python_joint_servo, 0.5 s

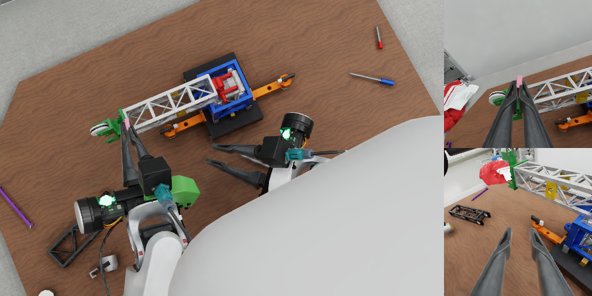R joints -7 -17 35 -3 18 9 4, 255 -2 119, 68 71 -19, 70 -70 -12, 19. L joints -11 14 -29 -16 8 17 23, 319 87 184, 98 -15 -12, -18 -94 -29, 4. Camera 151 45 817, 15 -8 -99, -45 -89 0
right.servo_j([-0.128, -0.289, 0.609, -0.059, 0.317, 0.157, 0.062])
right.gripper.move(0.019)
left.servo_j([-0.185, 0.244, -0.505, -0.280, 0.138, 0.294, 0.400])
left.gripper.move(0.004)

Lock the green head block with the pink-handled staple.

right.servo_j([-0.202, -0.253, 0.632, 0.099, 0.265, 0.196, -0.105])
left.servo_j([-0.204, 0.179, -0.461, -0.248, 0.069, 0.324, 0.439])
left.gripper.move(0.000)
